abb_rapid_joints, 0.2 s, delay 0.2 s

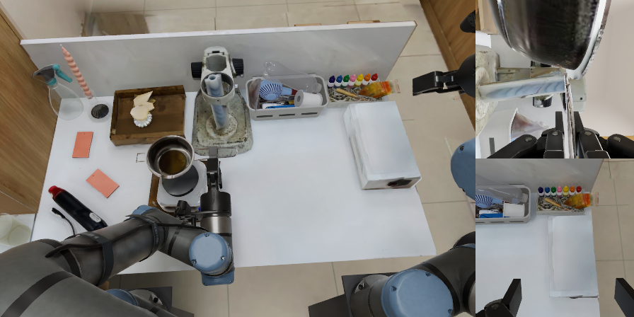R joints -72 -54 -113 -78 83 16, 369 -363 401, 45 1 -89, -1 -100 -2, 87. L joints -118 -91 -151 -112 -118 90, 382 95 164, 100 1 9, -9 3 100, 10. Camera -31 48 954, 44 -2 -90, -6 -100 -1
T_ROB_R: MoveAbsJ [-72.4,-53.8,-112.8,-77.6,83.0,15.7], vmax, fine, tool0;
T_ROB_R: g_MoveTo 87.4;
T_ROB_L: MoveAbsJ [-117.7,-91.1,-151.1,-112.1,-117.8,90.3], vmax, fine, tool0;
T_ROB_L: g_MoveTo 10.4;

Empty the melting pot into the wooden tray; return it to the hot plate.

T_ROB_L: MoveAbsJ [-125.0,-94.6,-152.3,-106.6,-125.1,90.8], vmax, fine, tool0;
T_ROB_L: g_MoveTo 0.3;
